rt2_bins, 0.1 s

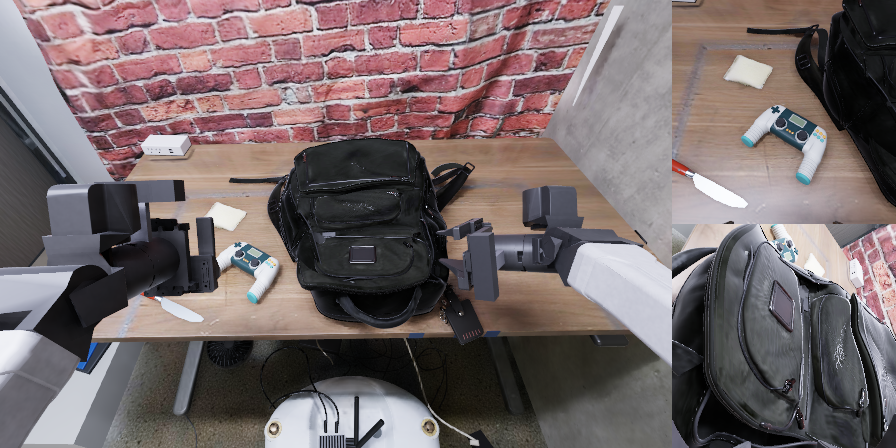R 427 -186 160, 45 75 -49, 66 10 75, 51. L 338 247 225, 76 -1 -65, -1 -100 1, 74. Camera 51 24 632, 69 -1 -73, -3 -100 -2

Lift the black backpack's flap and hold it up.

0 128 129 126 128 128 128 78 128 128 128 128 128 128 2
